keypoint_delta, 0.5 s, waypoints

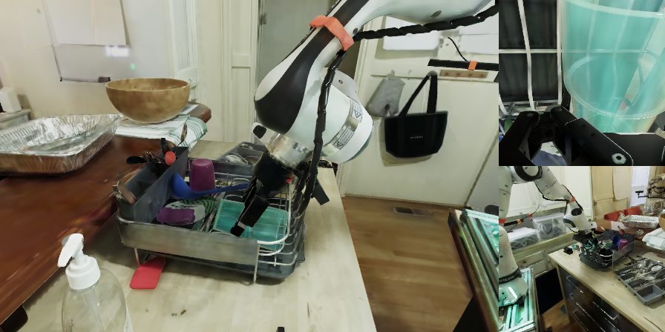R -15 360 467, -50 86 -9, -6 -13 -99, 72. Camera 465, 1 44 90, 100 -3 0

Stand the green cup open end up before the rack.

R496473501499496459503506538
